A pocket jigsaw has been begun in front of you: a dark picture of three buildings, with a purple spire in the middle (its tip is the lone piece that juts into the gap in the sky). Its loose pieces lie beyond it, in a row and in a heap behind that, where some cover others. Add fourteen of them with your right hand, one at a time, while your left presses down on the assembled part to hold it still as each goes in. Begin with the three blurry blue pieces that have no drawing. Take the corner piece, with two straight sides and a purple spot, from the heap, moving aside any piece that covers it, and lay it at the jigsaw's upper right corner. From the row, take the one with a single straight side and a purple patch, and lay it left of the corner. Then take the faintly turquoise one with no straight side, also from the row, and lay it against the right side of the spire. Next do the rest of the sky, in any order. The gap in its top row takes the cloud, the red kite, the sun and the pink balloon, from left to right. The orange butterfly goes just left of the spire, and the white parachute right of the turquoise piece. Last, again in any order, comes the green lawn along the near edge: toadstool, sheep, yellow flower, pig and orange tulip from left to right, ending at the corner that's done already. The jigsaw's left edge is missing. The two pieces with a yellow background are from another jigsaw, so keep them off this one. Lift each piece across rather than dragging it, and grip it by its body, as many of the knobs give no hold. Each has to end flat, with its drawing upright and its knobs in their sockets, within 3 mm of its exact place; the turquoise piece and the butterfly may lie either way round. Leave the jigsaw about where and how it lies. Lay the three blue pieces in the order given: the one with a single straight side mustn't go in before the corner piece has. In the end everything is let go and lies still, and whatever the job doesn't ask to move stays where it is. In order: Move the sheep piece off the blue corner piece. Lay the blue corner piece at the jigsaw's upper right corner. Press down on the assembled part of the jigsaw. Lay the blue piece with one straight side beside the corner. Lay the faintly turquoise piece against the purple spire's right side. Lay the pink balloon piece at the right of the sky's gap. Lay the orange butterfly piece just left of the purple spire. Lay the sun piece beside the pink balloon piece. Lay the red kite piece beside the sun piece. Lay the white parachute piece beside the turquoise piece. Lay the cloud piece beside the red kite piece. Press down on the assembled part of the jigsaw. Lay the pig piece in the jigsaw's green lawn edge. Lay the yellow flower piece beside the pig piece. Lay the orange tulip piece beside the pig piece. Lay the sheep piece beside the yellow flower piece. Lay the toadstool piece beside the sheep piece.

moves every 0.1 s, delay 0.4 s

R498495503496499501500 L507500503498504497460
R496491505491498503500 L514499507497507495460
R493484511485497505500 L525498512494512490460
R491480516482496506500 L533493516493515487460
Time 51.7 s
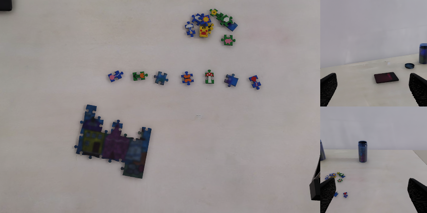C571 R573658296502519598600499498100 L422652293502505600599514497100

R489481522479496506500 L539491517492516485460
R488484526478496506500 L541492518491515485471
R492491518485498504500 L529493512494510489487
R491494519486498503500 L529496512493508490500
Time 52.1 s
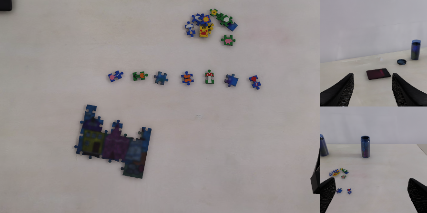C571 R571656298499530595600501500100 L427654296511512599599509488044

R490496522485497503500 L534500513491508491500
R491496522486498503500 L533500512491508491500
R491498523486498501500 L534504510491506493500
R488501525485498502500 L536509509491506496500
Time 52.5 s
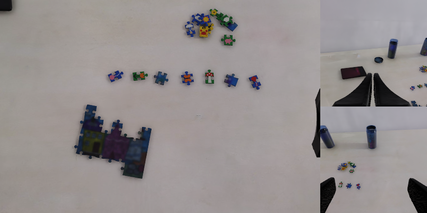C571 R567651305494549587600507503100 L438654301528520594596494472002

R488501526485499502500 L537511509491505497500
R488504527484499501500 L534516507492503500500
R487507528484499500500 L532521505493503501500
R487509527484499500500 L529523503494503503500
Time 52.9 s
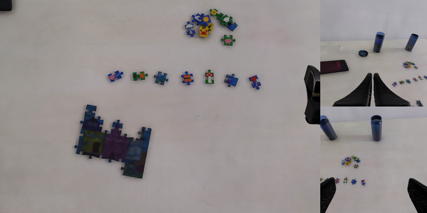C571 R564650312490563577599510505100 L449656304540529587591481464002

R485513527484500500500 L528525500496503504500
R484516527484500499500 L527527499497503505500
R484517527485500499500 L524528498497502504500
R484520526485500498500 L521530496498501505500
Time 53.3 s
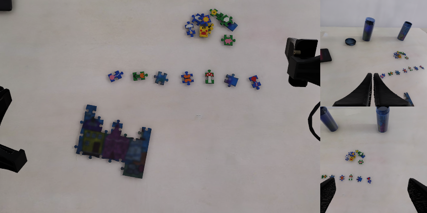C571 R559652322488576564599512504100 L460664306545539580589477461002

R484523525484500498500 L520532494500502506500
R484524523485500498500 L518531494501502506500
R484527521485500498500 L514534492502502507500
R483529519485500497500 L512536490503502508500
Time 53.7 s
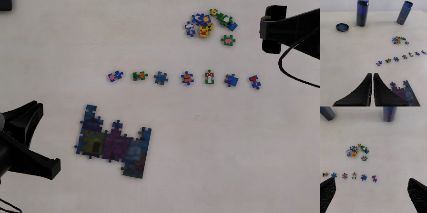C571 R552658331489587548599511503100 L468676305545548575589482459002

R483529517486500497500 L511536490504503508500
R483531515486500497500 L507529492504502506500
R484533513486500496500 L505523493504502505500
R485531511487500496500 L504518494503502504500
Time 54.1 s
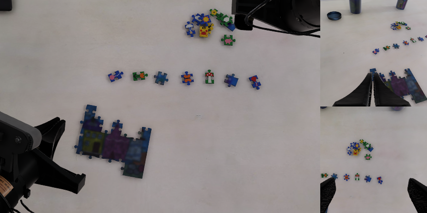C571 R546667339491594533600510502100 L474688303542553574589490456002

R487531508488500496500 L502510496503501502500
R489528506489500496500 L501503499
R491524504491500497500
R493519503492501497500
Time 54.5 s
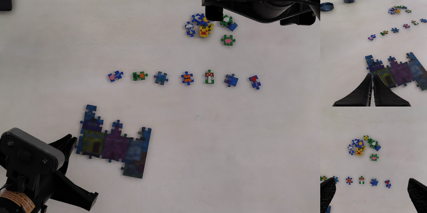C571 R539679344494598517600506501100 L477698300540555574588500453002

R495515502494501497500
R496512501495501498500
R498510501497500498500
R499508500
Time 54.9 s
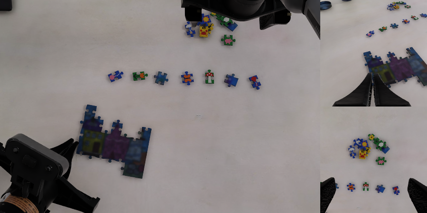C571 R534689346497600507600503501100 L477700299539555574588502452002

R498507500498500499500
R498506501
R498507501498500499500
R499505501
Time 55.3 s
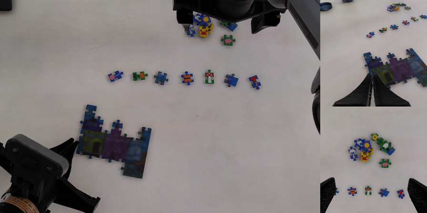C571 R533693347499600502600501501100 L477700299540554575588501452002

R500502501
hold
hold
hold
